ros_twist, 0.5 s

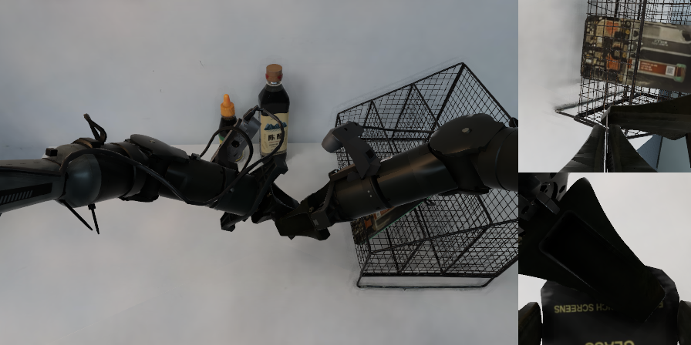R 291 -29 178, 14 74 -66, 74 -52 -42, 75. L 312 -18 168, 15 -81 -56, 9 -56 83, 1. Camera 16 21 556, 69 1 -73, 0 -100 -2

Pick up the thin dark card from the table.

right_twist: {linear: {x: 0.000, y: -0.002, z: 0.000}, angular: {x: 0.00, y: 0.01, z: 0.01}}
right_gripper: {position: 0.098}
left_twist: {linear: {x: 0.000, y: 0.000, z: 0.000}, angular: {x: 0.00, y: 0.00, z: 0.00}}
left_gripper: {position: 0.000}
